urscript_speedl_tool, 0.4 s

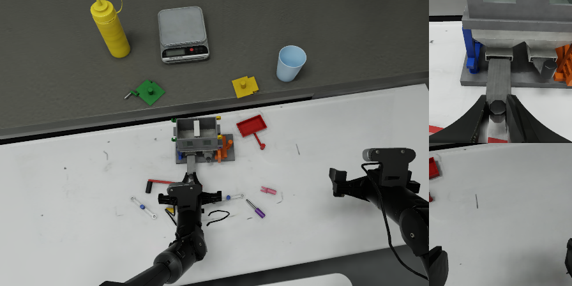R 315 594 173, 0 80 61, 100 0 0, 98. L -65 741 204, -4 50 87, 100 0 4, 13. Camera 794, 0 92 38, 100 0 0

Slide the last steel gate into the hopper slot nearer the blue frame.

speedl(in_tool([0.000, 0.000, 0.000, 0.00, 0.00, 0.00]), a=5) # right
rq_move(1) # right
speedl(in_tool([0.004, 0.001, 0.005, 0.02, -0.02, -0.01]), a=5) # left
rq_move(255) # left
